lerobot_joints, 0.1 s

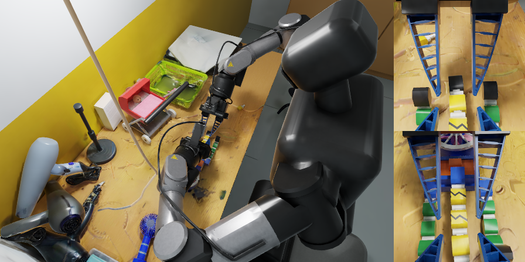R joints -63 -72 71 -106 60 -41 25, 340 -64 78, -3 71 -70, 100 4 1, 31. L joints -55 59 -71 -102 -43 -28 -8, 337 -23 78, 3 -89 -45, -100 -4 0, 34. Camera 118 469 866, 27 -53 -81, -89 -45 0
{"right_j1.pos": -63.0, "right_j2.pos": -71.8, "right_j3.pos": 71.5, "right_j4.pos": -106.0, "right_j5.pos": 59.9, "right_j6.pos": -41.4, "right_j7.pos": 24.8, "right_grip.pos": 31, "left_j1.pos": -55.1, "left_j2.pos": 58.9, "left_j3.pos": -70.6, "left_j4.pos": -101.9, "left_j5.pos": -43.5, "left_j6.pos": -28.2, "left_j7.pos": -7.6, "left_grip.pos": 33}

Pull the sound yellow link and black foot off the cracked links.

{"right_j1.pos": -62.2, "right_j2.pos": -70.8, "right_j3.pos": 71.5, "right_j4.pos": -104.5, "right_j5.pos": 59.6, "right_j6.pos": -42.0, "right_j7.pos": 22.7, "right_grip.pos": 32, "left_j1.pos": -54.3, "left_j2.pos": 58.2, "left_j3.pos": -70.4, "left_j4.pos": -100.8, "left_j5.pos": -43.4, "left_j6.pos": -28.6, "left_j7.pos": -6.4, "left_grip.pos": 34}
